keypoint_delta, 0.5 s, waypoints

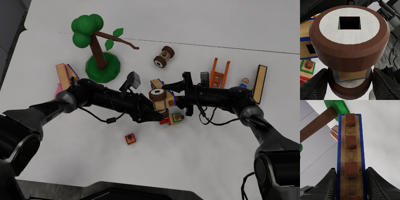R 57 726 295, -87 41 28, 14 74 -66, 31. L 21 709 223, 92 35 -16, 13 -67 -73, 51. Camera 870, 0 94 35, 100 0 0

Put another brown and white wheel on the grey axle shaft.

R497508496501513486500495502 L498489507501505514504489498
